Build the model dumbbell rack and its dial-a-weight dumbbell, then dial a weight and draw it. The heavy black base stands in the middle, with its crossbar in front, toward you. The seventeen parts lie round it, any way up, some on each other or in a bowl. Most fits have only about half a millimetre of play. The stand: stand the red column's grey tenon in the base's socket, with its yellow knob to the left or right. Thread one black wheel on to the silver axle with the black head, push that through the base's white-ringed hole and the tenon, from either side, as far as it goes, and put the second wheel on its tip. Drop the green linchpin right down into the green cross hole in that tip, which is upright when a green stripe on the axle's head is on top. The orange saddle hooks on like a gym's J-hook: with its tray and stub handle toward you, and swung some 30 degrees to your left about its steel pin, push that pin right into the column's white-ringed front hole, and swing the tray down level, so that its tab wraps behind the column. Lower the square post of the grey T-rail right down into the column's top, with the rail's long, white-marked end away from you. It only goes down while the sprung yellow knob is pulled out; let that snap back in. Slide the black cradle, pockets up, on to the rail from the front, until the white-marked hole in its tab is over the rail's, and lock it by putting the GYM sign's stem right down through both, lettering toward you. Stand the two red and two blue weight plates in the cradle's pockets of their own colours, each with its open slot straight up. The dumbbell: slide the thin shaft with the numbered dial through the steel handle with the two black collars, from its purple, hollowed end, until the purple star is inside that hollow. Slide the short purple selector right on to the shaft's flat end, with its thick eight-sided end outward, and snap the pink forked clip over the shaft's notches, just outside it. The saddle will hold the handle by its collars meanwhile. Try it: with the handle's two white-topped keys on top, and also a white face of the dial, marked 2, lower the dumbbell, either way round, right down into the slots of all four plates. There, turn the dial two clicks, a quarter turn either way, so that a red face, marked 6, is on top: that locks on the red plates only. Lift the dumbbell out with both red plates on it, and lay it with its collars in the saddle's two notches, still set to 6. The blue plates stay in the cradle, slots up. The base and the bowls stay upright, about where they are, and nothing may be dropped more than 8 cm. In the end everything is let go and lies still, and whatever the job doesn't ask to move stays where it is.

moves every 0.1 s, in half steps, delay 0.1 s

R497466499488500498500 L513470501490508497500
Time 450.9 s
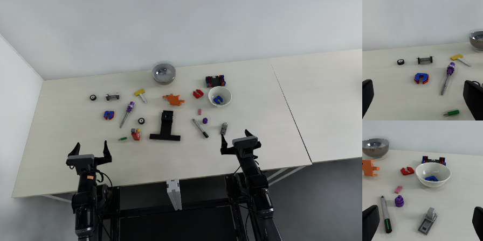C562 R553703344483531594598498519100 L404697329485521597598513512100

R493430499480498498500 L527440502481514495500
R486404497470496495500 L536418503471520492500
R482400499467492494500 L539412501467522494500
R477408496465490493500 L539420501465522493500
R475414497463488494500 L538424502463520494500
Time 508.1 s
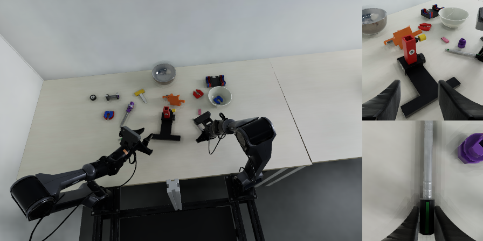C562 R528747362483595525583500556014 L457708347547544576583506445041

R498446505 L458458491497488499500
R470460495503490501490 L475470491497494497500
R443478482500480500490 L490484496
R428490473497474499490 L499494498
R424494467499474498490 L502494499
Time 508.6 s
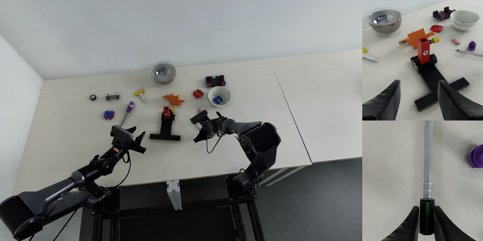C562 R522741359482596523579500561015 L450703346542545579586506450041

R424498462498474496490 L503494501
R430502462498476496490 L501494502
R433502458498476496490 L501494502
R433502454498476496490
R435500453498476496490
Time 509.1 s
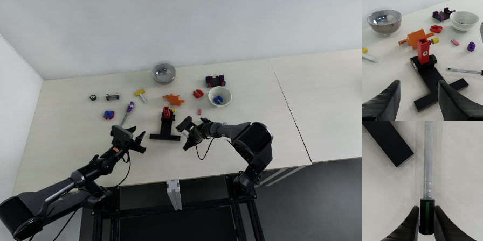C562 R507742351481596518566499575015 L451702346543544579586506450041

R437500448498476496490
R439500445500476496490
R443500446500476496490
R449502445500478496490
R459502448500480496490
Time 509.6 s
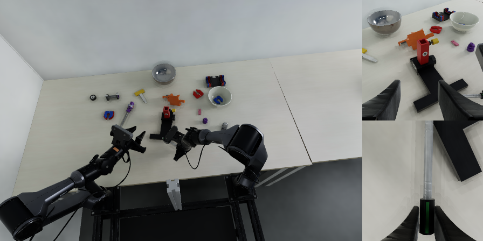C562 R493742338481597513550498586015 L451702346543544579586505450041

R464502454501484497490
R470500465502486499490
R474498474502490499490
R483496485502494499490
R491504493
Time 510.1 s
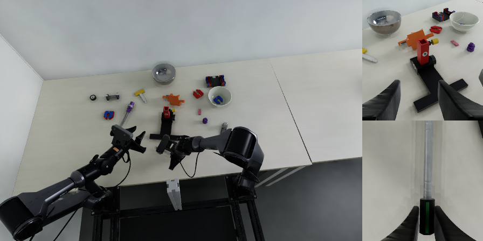C562 R488743330482598512541497591015 L451702346543544579586505450041

R496510500
R496516502
R494516502
R494514502
R500516500
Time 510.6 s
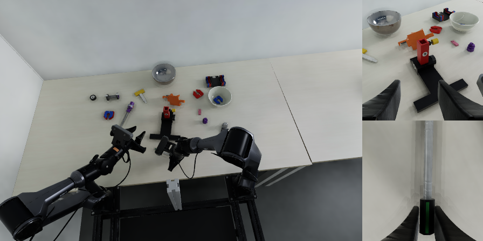C562 R487745330481597513542496591015 L451702346543544579586505450041

R504520498
R506518498
R509514496
R513514495
R515514494
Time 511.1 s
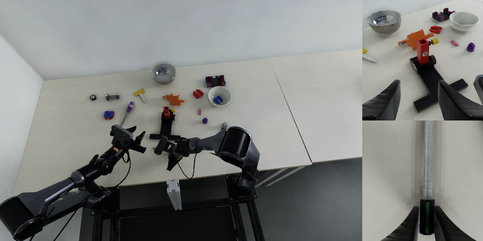C562 R485746331479597514542496591015 L451702346543544579586505450041

R513512495
R515512494
R513512495
R513512495
R513510495
R511508495
R509506496
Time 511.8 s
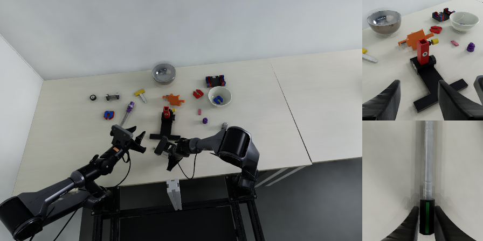C562 R485746331479597514542497591015 L451702346543544579586505450041

R509504496
R507504497
R507504497
R507502497499498498514
R506502498499498498510
R502500499499500498507
R491492504
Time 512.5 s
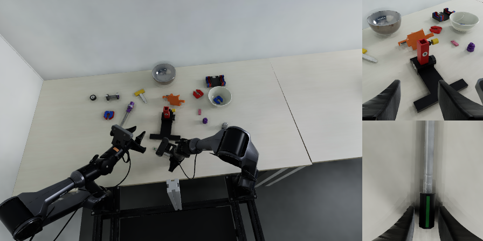C562 R488748330481597513541496591024 L451702346543544579586505450041

R491492504
R491492504
R491492504
R491492504
R494472500
R496452500502500504500
R497436499
R484418502503500512500
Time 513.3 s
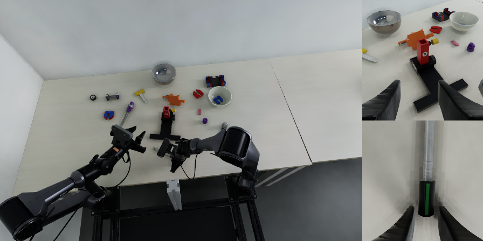C562 R492747329487599511540495591024 L451702346543544579586505450041

R470424510505500528510
R463436515507500543510
R460452519506502541505
R458460524507504534500
R454460525509504527500
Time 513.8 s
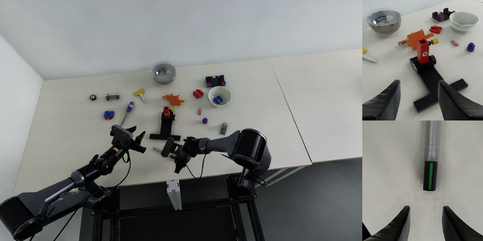C562 R494741326481598508538500592033 L451702346543544579586505450041

R457460526510504524500
R459460526509504522500
R459460526509504522500
R465468521507504517500
R474478515505502511500
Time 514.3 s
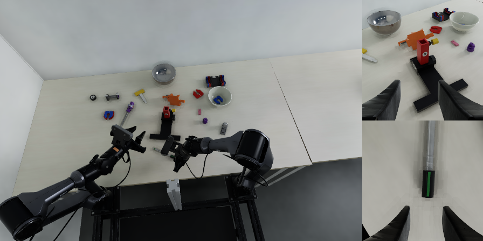C562 R492739328475596510539500592033 L451702346543544579586505450041

R482486509503502507500
R491492504
R496496502
hold
hold
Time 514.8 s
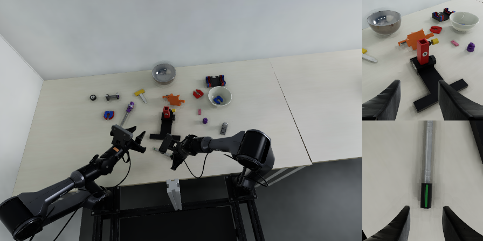C562 R489737329471595512540500592033 L451702346543544579586505450041

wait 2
R496512500
R492524501499502498500
R488534503
R488540503499502498500
R492530501
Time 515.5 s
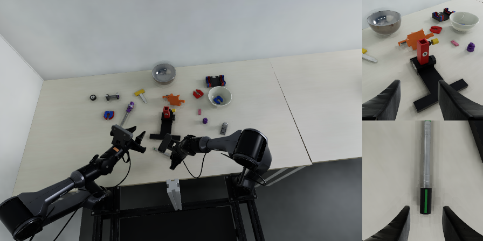C562 R488739330471595513542501591033 L451702346543544579586505450041

R494528500
R495526498
R495528498
R498522496
R498522496
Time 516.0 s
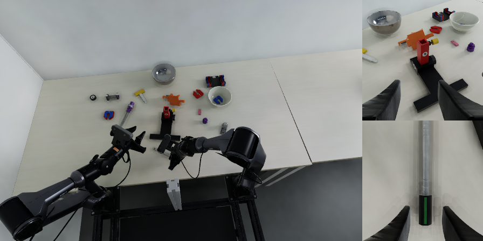C562 R486743331471595513543501590033 L451702346543544579586505450041

R498524496
R498526496
R500526496
R500520496
R502514495
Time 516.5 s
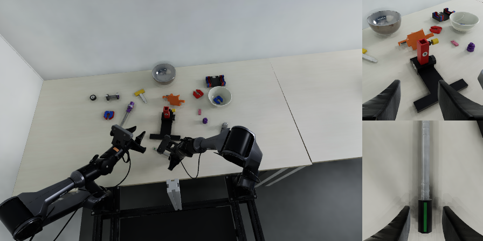C562 R485746332471595513543501590033 L451702346543544579586505450041

R504512494
R504512494
R504512494
R504512494
R504510494
R503506497
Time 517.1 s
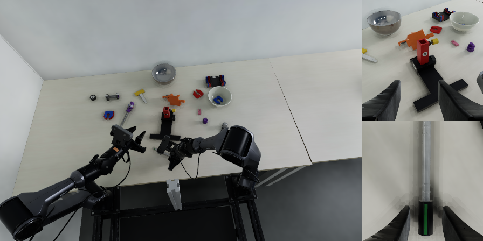C562 R485747331471595513543501590033 L451702346543544579586505450041

R503504497
hold
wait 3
R502502499500500500466
R502500499500500500466
R502500499500500500481
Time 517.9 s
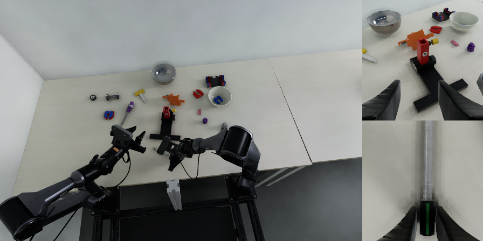C562 R485747331471595513542500591017 L451702346543544579586505450041

R500500500500500500486
R500500500500500500485
R500500500500500500485
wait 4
R501484502
R501468502
R503456501
R499446503
R508424531509498507490
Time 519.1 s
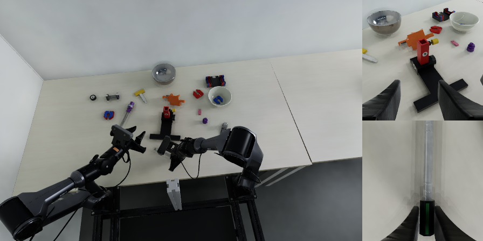C562 R487745330473595512542500591015 L451702346543544579586505450041

R517402558516494513490
R536398582522490511490
R551406592525486507490
R555432588517486499490
R551452581514486497490
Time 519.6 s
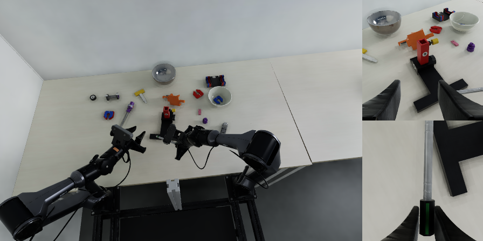C562 R493729343467592521535492593015 L451702346543544579586505450041

R546464574510488494490
R542478576508488493490
R541488578505488491490
R541498578503486490490
R539514575496488491490
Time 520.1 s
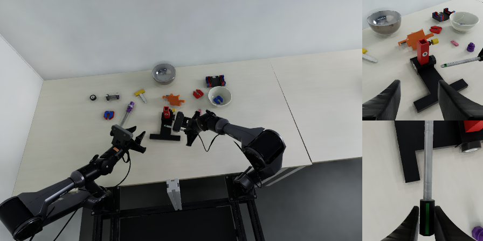C562 R503725358471593523525484595015 L451702346543544579586505450041

R538524571494488492490
R535530570493488492490
R534536566491490493490
R532540562490490496490
R530540557488492496490
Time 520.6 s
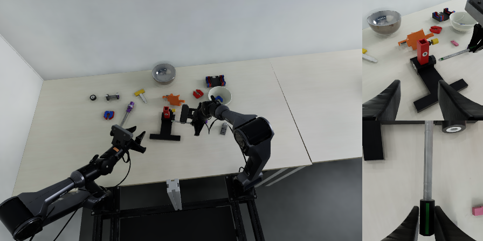C562 R512733372476596517515487598015 L451702346543544579586505450041

R519526542491494499490
R514522533494496500490
R511520528494498502490
R512520525492498501490
R511516521494500502490
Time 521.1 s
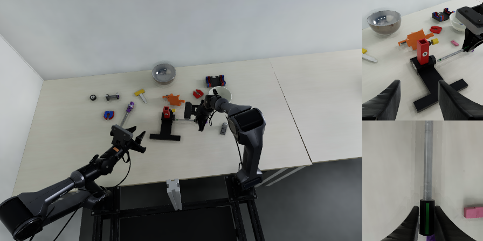C562 R516741379478597511509491599015 L451702346543544579586505450041

R508512518494500502490
R505508517
R503506518
R504504516497500503490
R504504516
